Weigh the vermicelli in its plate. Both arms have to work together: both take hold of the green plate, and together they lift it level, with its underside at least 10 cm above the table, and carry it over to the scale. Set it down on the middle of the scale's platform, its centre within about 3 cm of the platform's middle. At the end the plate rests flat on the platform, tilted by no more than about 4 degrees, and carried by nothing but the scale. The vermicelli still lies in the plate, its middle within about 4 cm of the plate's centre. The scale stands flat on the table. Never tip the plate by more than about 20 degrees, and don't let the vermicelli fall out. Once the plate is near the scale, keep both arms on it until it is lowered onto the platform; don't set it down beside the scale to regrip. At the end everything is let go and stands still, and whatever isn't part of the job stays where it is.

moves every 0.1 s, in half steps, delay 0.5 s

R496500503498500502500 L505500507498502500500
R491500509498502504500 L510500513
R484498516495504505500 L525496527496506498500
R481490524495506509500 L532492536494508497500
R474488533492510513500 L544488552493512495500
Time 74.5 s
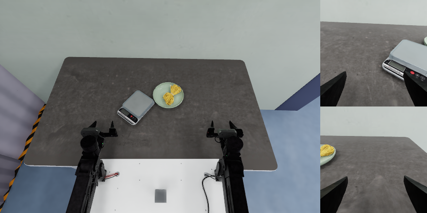C560 R577699347505525597600498495088 L425699348503529596600495498088

R467486540490512515500 L552486565493514495500
R457486551490514519488 L568486581491518493488
R452488558487514521488 L579488591487520492488
R444492563485514524483 L588492598483522492483
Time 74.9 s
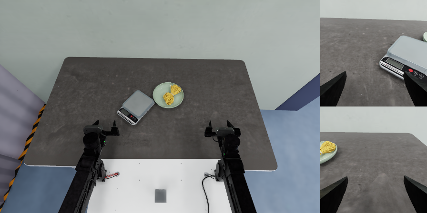C560 R573701350505532594600500495088 L430701352508536593600495494088

R439494565481516524488 L592498600481524492488
R437500565479516526482 L594504601479526493482
R440508563477516523487 L595510597475526493487
R440514559475516523482 L595518593471528492481
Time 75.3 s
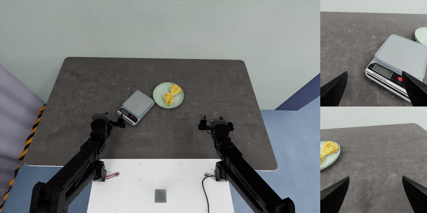C560 R565701357506542591599507490077 L440701365517544588599492485078

R438516559473514525487 L593522591470528494487
R438520557470514526484 L592528586469530494484
R439526553468514526490 L590530582467530494490
R448530544471514524491 L578536566466530496491
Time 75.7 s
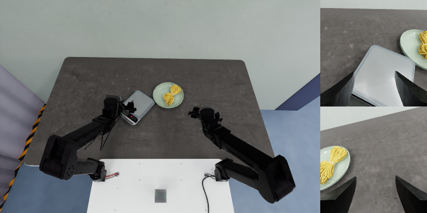C560 R551700372506556582596521479052 L459700389533555577594484470053

R455530535471512523495 L566538551468528496495
R469528524476510517500 L548538532472524496500
R478528517480510514500 L537534523476522497500
R487524508485508510500 L523528511482516498500
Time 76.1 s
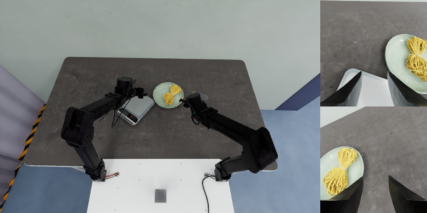C560 R541702382503569573590530468034 L474702406546564562588475460035

R491518505487506506500 L514526504488512498500
R498512502492504503500 L508520499492508499500
R500510500 L504516499496504499500
R502510498 L502512496
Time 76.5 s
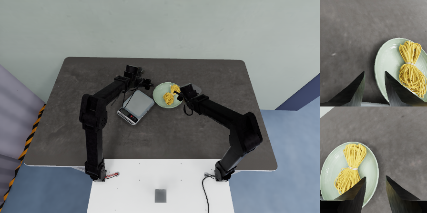C560 R533706389497579561583536458030 L485706416556571543581465453030

R502508500 L504512499
R502508500 L504512499
R502508500 L504510499
R502506500 L502508498
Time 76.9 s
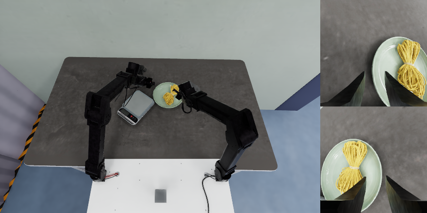C560 R532707389496581559582536455030 L486708416558572539579463451030

L502506498
L502504498
hold
hold
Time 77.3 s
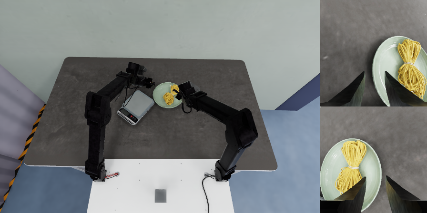C560 R532708389497581558582536455030 L486709416558572538579462451030

hold
R500508502 L506508501
R501516506 L510514501
R500532512 L516528502
R500546516 L520536505
R498552516 L521542509
R498546518 L519542510
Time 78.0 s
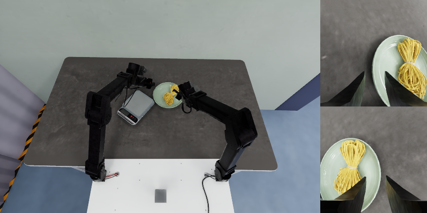C560 R532708389497582558582535454030 L486709416558572538579462451030

R498536518 L514534514
R498532516 L512524516
R497522510 L508514513
R497516506 L505508511
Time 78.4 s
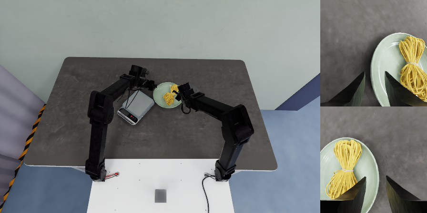C560 R533716392498582557581535453030 L490716416559572536578462450030

R498508504 L501502508
R498504502 L499500506
R498502500502498500470 L498498504500498502470
R498500500502498500470 L498498504500498502470
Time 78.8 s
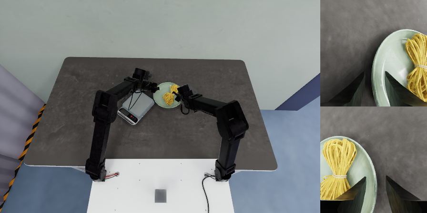C560 R533722395498582558581535453030 L493722418559572536578462450030

R498500500500498500484 L498500502498498502484
R498502498500500500495
R498502498500500500495
R500500500500500502495
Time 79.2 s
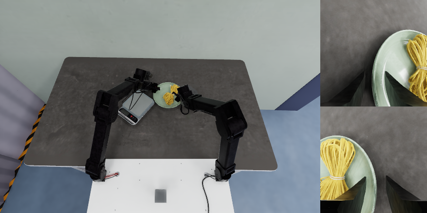C560 R532723395497581558581535454011 L494722419558572537578462450011

hold
hold
hold
hold
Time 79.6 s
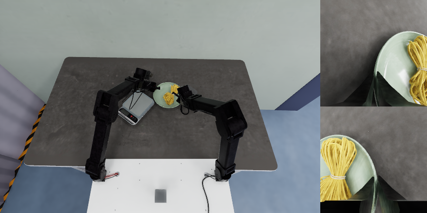C560 R532723395497581558582535455006 L494722419558572537578463450005

hold
hold
hold
R500488500 L498490498
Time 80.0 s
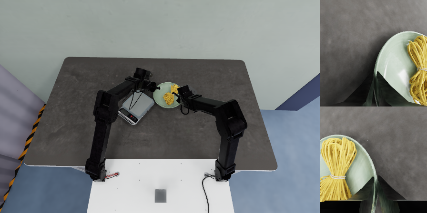C560 R532723395497581558582535455006 L494722419558573537578463450005

R500478500 L498478498
R496450499 L498450500
R496424503 L496422503504500499496
R493402507506502499495 L491398505508500499496
R487396504506502499495 L485392504508500499496
R482400500506504499495 L478396499506500499496
R478406495 L474402495
R480428495 L478426495
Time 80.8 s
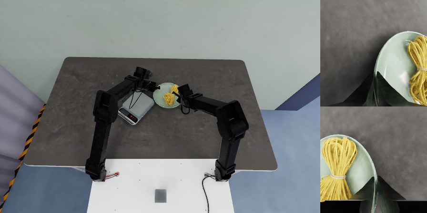C560 R532717394496583556582535454006 L493717417558574534578461451005

R486448498 L484444496
R494470501 L492468499
R499480504 L498478502
R503484506 L499482504
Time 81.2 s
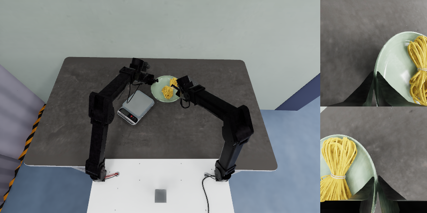C560 R528699393496582557582535455006 L489698417558573536579462451005

R503484508 L499482504506500499496
R503486508 L501480506506500499496
R503484508 L501482506506500499496
R503488508 L501484504
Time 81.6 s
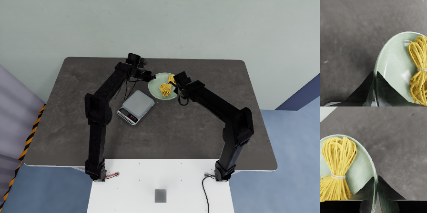C560 R526695392496582557582535455006 L488695416557574535579462451005

R503492506 L501488504
R503494504 L502494502
R501498504
hold
hold
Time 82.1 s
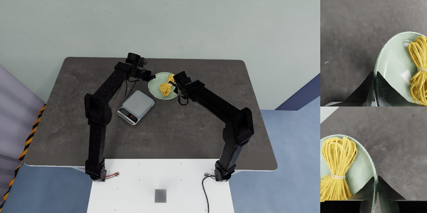C560 R526694393497582558582535455006 L488694417557573536579463451005

hold
R488498497 L489498495
R477498491 L477498491
R454498484 L452498482
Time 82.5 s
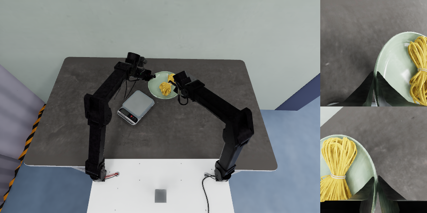C560 R526694393497581558582535455006 L488693417558573537579463451005

R435500476 L435502474
R412500467 L414502463
R400500461 L398502459
R396504461 L394506458
R398508461 L398510459
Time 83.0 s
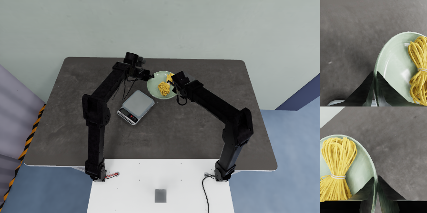C560 R520693391497581559582535456006 L481692415557572538579463451005

R412524463496502499495 L410526460
R424536466 L422538464
R450556478 L451556474
R473566489 L474566485
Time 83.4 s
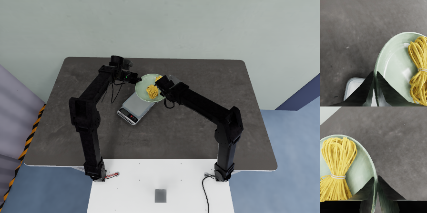C560 R503692385497580559583536456006 L464691409557572539579464451005

R489566495 L491564493
R496562499 L499558496
R500550500 L502548498
R502544500 L504542499
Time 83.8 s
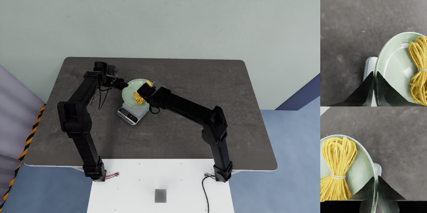C560 R487700379497581558583535456006 L448699402557573538579463452005

R502534500 L504532497
R502528500 L504526497
R502518500 L504516497
R504512499 L505510495
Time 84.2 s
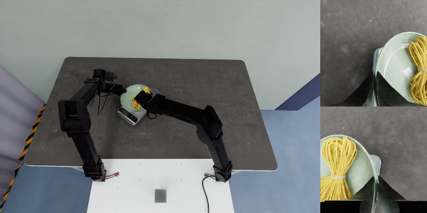C560 R486709378497581559582535456006 L447709402557573539579464451005

R504508499498500500525 L505508493496504498526
R504508499498500500525 L505508493496504498526
R505510495496498498518 L505508493496504498518
R507514489495496493500 L503508494
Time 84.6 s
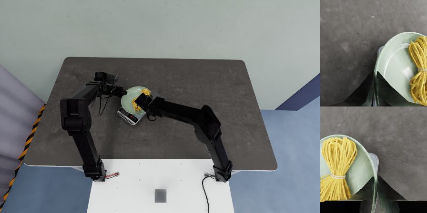C560 R486712379497581559582535455006 L447712402557572539579464451005

R505514489495496493500 L503506494
R503510490497496496500
R501508494
R499504496
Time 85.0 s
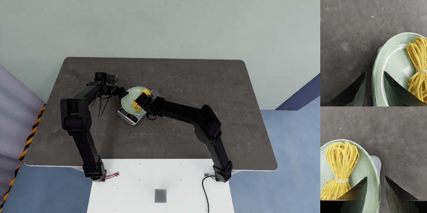C560 R486712380497580560580538454029 L447712402558572538579462451029

hold
hold
hold
hold
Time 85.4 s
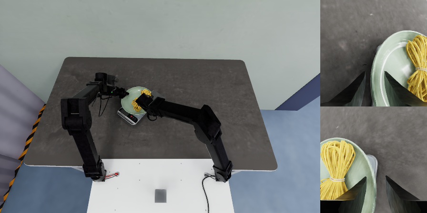C560 R487713379498581559581536454029 L447712402558572537578462451029

R501492494 L492492497
R502484488 L487484492
R501462474 L474466483
R503446464 L465448477
R506430456 L457434472
R510422457 L456430468
R511424461 L460432469
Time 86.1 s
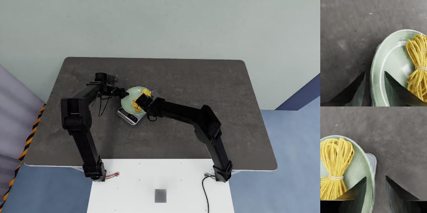C560 R486712378497581558582535455029 L447712401559573536578461450029

R510430465 L464436469
R509450475 L477454477
R508464483 L484466482
R509482493 L495484489
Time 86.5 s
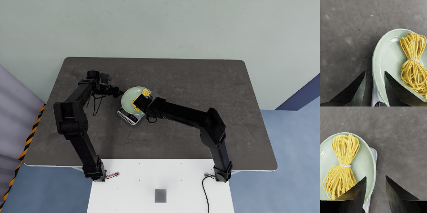C560 R486701370496581558582536456029 L439701397558572537578462451029

R506490499 L499490494
R504494502 L500494498
R503494504 L500494498
R503494504 L502494498
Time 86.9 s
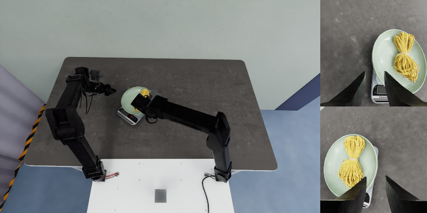C560 R486691364497581558582535455029 L433692393559572537578462451029

R503494504 L502494498
R504494502 L500494498
R502496502
hold
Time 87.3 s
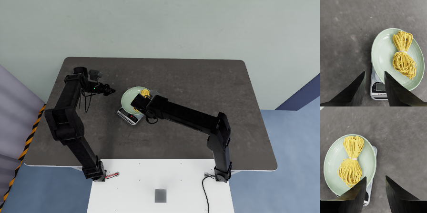C560 R487690364497581558582535455029 L433692392559572536578462451029

hold
hold
hold
hold
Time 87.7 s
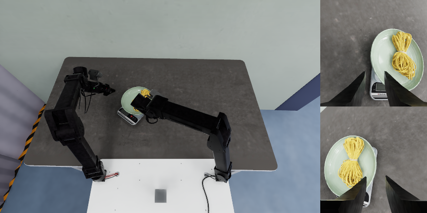C560 R487690364497581559582535455029 L433691392559572537578462451029

hold
hold
hold
hold
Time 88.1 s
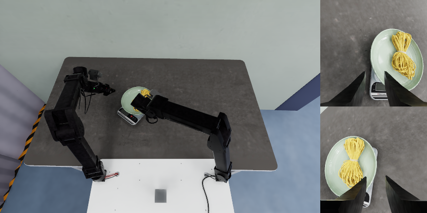C560 R487689364497581559582536455029 L433691392559572537578462451029

hold
hold
hold
hold
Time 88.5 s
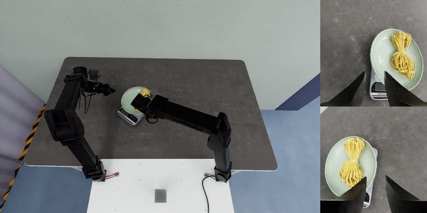C560 R487689364497581559582536455029 L433691392559572537578462451029

done
